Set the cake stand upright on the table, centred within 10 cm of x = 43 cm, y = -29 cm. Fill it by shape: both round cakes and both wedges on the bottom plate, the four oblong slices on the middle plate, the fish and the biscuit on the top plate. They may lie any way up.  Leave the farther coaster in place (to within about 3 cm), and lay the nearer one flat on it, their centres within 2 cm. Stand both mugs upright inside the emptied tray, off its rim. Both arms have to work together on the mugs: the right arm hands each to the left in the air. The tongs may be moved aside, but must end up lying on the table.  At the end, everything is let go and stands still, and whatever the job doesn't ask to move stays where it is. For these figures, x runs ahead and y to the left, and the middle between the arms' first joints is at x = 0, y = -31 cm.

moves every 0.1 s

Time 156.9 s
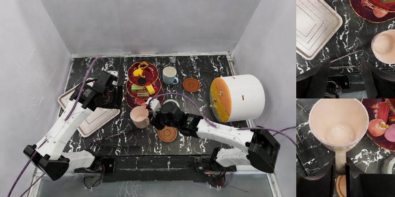C560 R491710336425556535545503589015 L452685346505584554600500491054

R428449508513470518490
R446461507510478516490
R461471506508484513490
R471471505508489513490
R476466504508492513490
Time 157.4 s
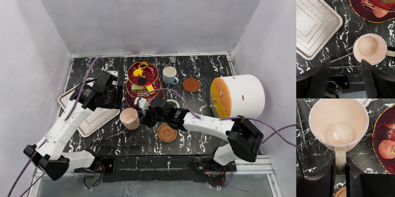C560 R481713337421557522529504596015 L452685346505584554600500491054

R476459505509493515490
R477457505509493515490
R477457505509494515490
R476457505508494516490
R477457505508494516490
R477457506508494516490
R477457505508494516490
R477457505508494516490
R477457505508494515490
R477457505508494515490
R477457506508494516490
R477457506508494515490
R477457506508494515490
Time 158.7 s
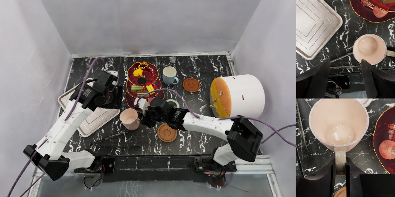C560 R481713337421557521528503596015 L452685346505584554600500491054

R477457505508494515490
R477457505508494515490
R477458505508494515490
R477457505508494515490
R477458505508494515490
R477458505508494515490
R477458505508494515490
R477457505508494515490
R477458505508494515490
R478460505508495515490
R481465505507496513490
R483467504507496512490
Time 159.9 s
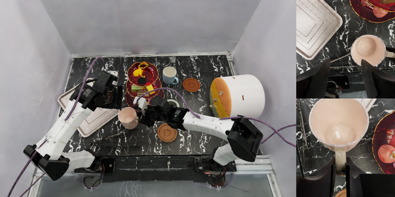C560 R480710337419554521526503596015 L452685346505584554600500491054

R483468505507496512490
R483468505507496512490
R483468504507496512490 L504510500499500497500
R483468504507496512490 L508520501497499493500
R483468504507496512490 L509529501496499492500
R483468505507496512490 L511529501497498490500
R483468505507496512490 L513526501498498489500
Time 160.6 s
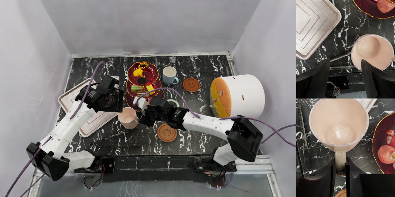C560 R479710337418554520526502597015 L452696345505588547600498493054

R484469505506497512490 L513525501499498489500
R485471504506497511490 L512524501498498489500
R487473504505498510490 L512525501498498489500
R487474504505498510490 L510520500498499492500
R487474504505498510490 L508516499499500495500
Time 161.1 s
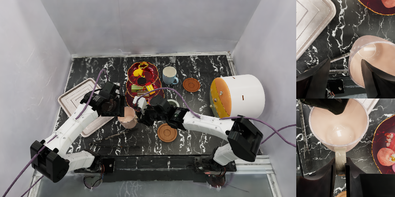C560 R479709337417552520525502597015 L453708344509590542600492496054

R487473504505498510490 L508505500501501496460
R487474504505498510490 L507501501502500496460
R488474504505498510490 L507497501502500496460
R488474504505498509490 L505497500501500497484
R488474504505498509490 L502497500501500498490
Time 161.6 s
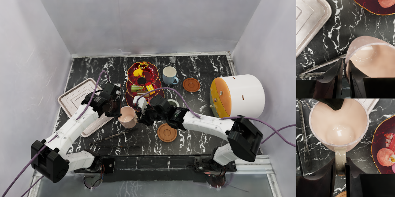C560 R479709338417552520525502597015 L454709344512590542599489495006

R488475504505498509490 L501498500501500499494
R488475504505498509490 L501498500501500499494
R488475504505498509490 L501498500501500499494
R488474504505498509490 L501498500
R488474504505498509490 L501498500
R488475504505498509490
R488475504505498509490
R489475504504498509490
R489476504504498509490
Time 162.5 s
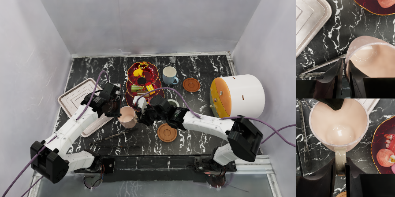C560 R479708338417552520525502597015 L454709344512590542599488495006

R489476504504498509490
R488476503504498509490
R488476503504498509490
R488476503504498509490
R488476503504498509490
R488476503504498509490
R488476503504498509490
R488476503504499509490
R489477503504499509490
R489477504504499508490
R490478504504499508490
R495489502502500504490 L503498502501500499495
R501501500500500500490 L505495504502500497495
R500500500 L505494505503500497495
R499500500 L506493505503500497495
R499500500500500500537 L505493505503499497495
R499500500500500500537 L505493505503499497495
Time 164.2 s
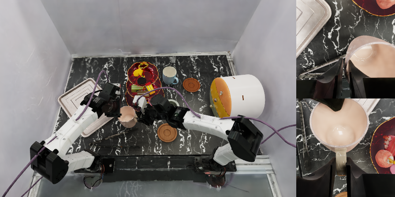C560 R477706339415549520523500597032 L454709344513589543599488495006

R499500499500500500533 L504493506503499497495
R508517496496501495500 L504493505503500498495
R513528493494502491500 L505493505503500498495
R514529494494502490500 L505493504503500498495
R515530494494502490500 L505493505503500497495
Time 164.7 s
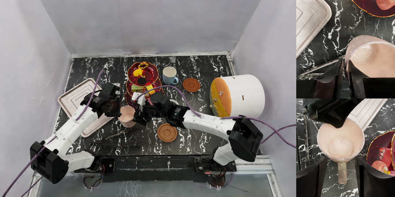C560 R474701340412542520522499598050 L454708345513589544599488496006

R515530494494502490500 L504493505503500497495
R515530494494503490500 L504493505503500497495
R515530494494503490500 L505493504503500497495
R515530494494503490500 L505494504503500498495
R532528486492502487500 L505494504503500497495
R549526478490501484500 L504494504503500497495
R563517479490501484500 L493494513503498498495
R573515481490502485500 L484493520503496498495
R578529506490507485500 L462490537504490498495
R579545525490511485500 L447488549506486499495
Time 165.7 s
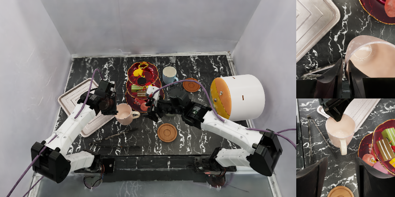C560 R490685342410535526526496597050 L447710349509590544599487506006

R578562546489515485500 L434486557507483501495
R574571555488517486500 L430482560509482502495
R570570556489517488500 L428480561510482502495
R565567558489517491500 L425482560509482503495
R562562560491518493500 L422483558509481505495
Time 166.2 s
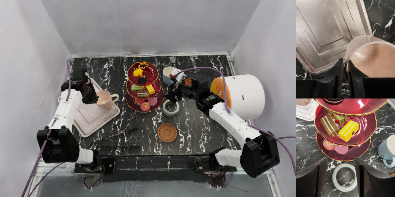C560 R516691371421536550551493586050 L417710367492589545592490537006

R561557562492519495500 L420484557509480507495
R558556561492520497500 L420486555509479508495
R556553561492521498500 L419487554509478509495
R545555550491519499500 L427492550509479509495
R535558539490517499500 L435495547510480509495
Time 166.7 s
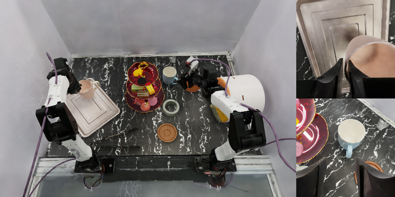C560 R536701399435533568570491571050 L389713383474587542580494560006

R519563518486511499500 L458510532508486507495
R507565503484506498500 L475523521506491504495
R503556493484504498500 L487522512505495503495
R504546489485504498500 L493522506503497502495
R504541486485504498500 L494512505504498501495
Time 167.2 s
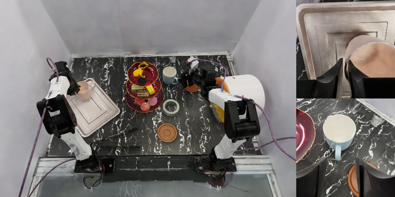C560 R538708405437533571573492568050 L384725387470587539575496566006

R505541485484504498500 L495502507505499501495
R505542484483504498500 L495497506505499501495
R505543483483504498500 L496498503503499501495
R505543483483504498500 L497501499500499501495
R505543483483504497500 L498504495498499500495
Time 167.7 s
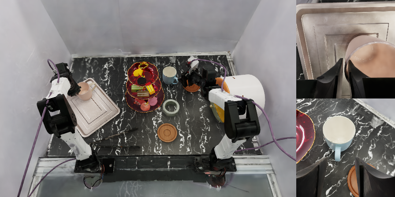C560 R538708405437532571573492568050 L383726387470586540574495567006

R505543483483504497500 L498504495
R505544483483504497500 L498504495
R505544483483504497500 L498503496
R505543483483504497500 L498503496
R505543483483503497500 L498503496
R505543483483503497500 L498503496
R505543483483504497500 L498503496
R505543483483504497500 L498503496
R505544483483504497500 L498503496
R505544483483504497500 L498503496
R505544483483504497500 L498503496
R505544483483503497500 L498503496
R505543483483503497500 L498503496
R504543483483503498500 L499503496
R504542483483503498500 L499503496
R504542483484503498500 L499503497
R504542483484503498500 L499503496
R504541483484503497500 L499503496
R504541483484503497500 L499503496
R504541483484503497500 L499503497
R504541483484502498500 L499503497
R503541482484502498500 L499503497
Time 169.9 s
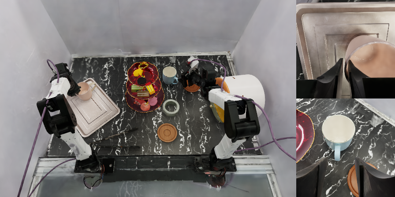C560 R538709405438533571573493567050 L383727387470586540574495567005

R503540483484502498500 L499503497
R503536483485502498500 L499503497
R503535483486502498500 L499503497
R503535483486502498500 L499502497
R502534483486502498500 L499503497
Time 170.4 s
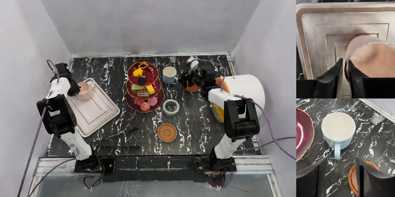C560 R539710405438534571574493567050 L383727387470586540574495567005

R502534483486501498500 L499502497
R498544486484502498500 L499502497
R494554489481503497500 L499502497
R490564491479503497500 L499502497
R488564493479503497500 L499502497
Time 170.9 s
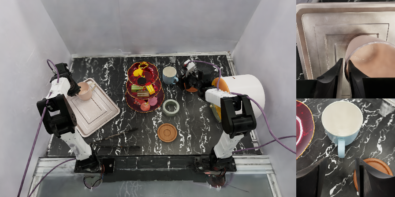C560 R536720405439541568574498567050 L383727387470586540574495567005

R489550499484503498500 L499502497
R489537505489503499500 L499502497
R492530504491502499500 L499502497
R494529502491502499500 L499502497
R498524498492502498460 L499502497499500501540
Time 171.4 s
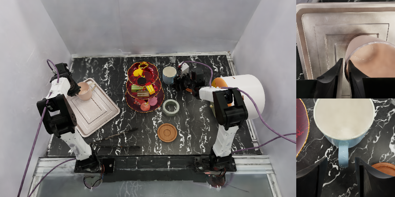C560 R531729408440546565574503567045 L383727387469586540574495567008

R500520495492502498460 L499502497499500501540
R501517493493502498461 L500501499499500500535
R501516492493501499487 L503493507503502499500
R501516491493501499488 L505489512505502499500
R501516491493501499488 L505489512505503499500
R501516491493501499490 L505489512505503499500
R501516491493501499490 L507471508504503499500
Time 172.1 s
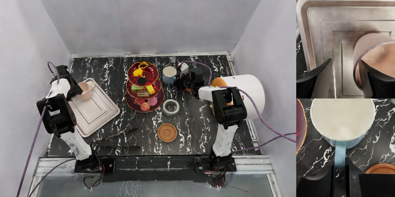C560 R531730409441547566575502566014 L382730383468588534573500569045

R501516491493501499490 L508453505503503498500
R501516492493501499490 L513437505504505498500
R501515492493501499490 L516425508507507499500
R499496490493500499490 L531431500508514498500
R498477488494499499490 L547438491508520497500
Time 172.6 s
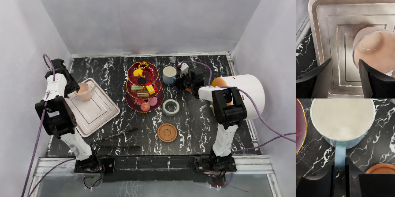C560 R531730409441548565575503566014 L383717381469590532575502566045

R500461475495499501490 L557443485508523497500
R503446461497498503490 L563447484508525496500
R507436441500497505490 L562453481507525496500
R509430428504495506490 L560457480507524496500
R506433418506490506490 L560459478506523496500
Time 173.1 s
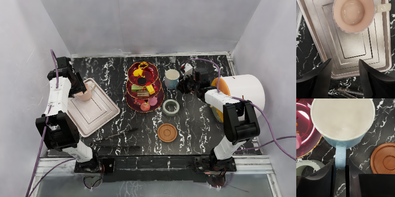C560 R534716391441552561575509565013 L400703372477589540589502546045

R502439413506486506490 L560458478507523496500
R490449412506477504490 L560456478507523496500
R481460409506470501490 L559456477508522496500
R467466418510465498490 L559455477508522496505
R454471423513461496490 L558452478509522495505
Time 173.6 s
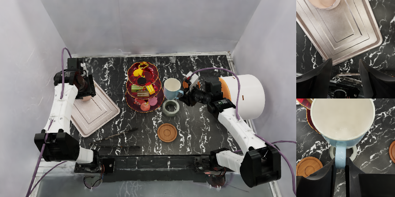C560 R530698362426547549558505581013 L417693363486589544597503524048

R438475442516464496490 L557451478509521495500
R430476460518469496490 L556451477510521495500
R421480475515478499490 L556454475509521495500
R417481488512487501490 L555456473509520495500
R416482497509496505490 L556457474509520495500
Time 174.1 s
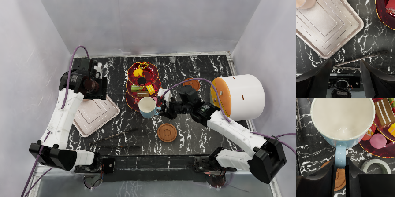C560 R505699342417551522524498597013 L433684355497588548600503500049

R417479501506501510490 L557459475509521494500
R427476504504504513490 L554472479509519493500
R436472505503505514490 L550485483509518492500
R453474506503505513490 L534499489506511492500
R465477506502503510490 L522508496504505492500
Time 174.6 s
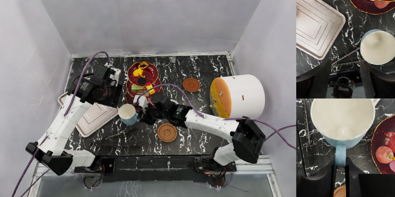C560 R480706337418555517522502598013 L450682347507587548596506474049

R478475507504502510490 L515501503505501491500
R484472509505502510490 L515492506507500490500
R488469509506501511490 L516483507509500489500
R488468509507501511490 L515481507509500489500
R488468508507500511490 L515482505508500490500
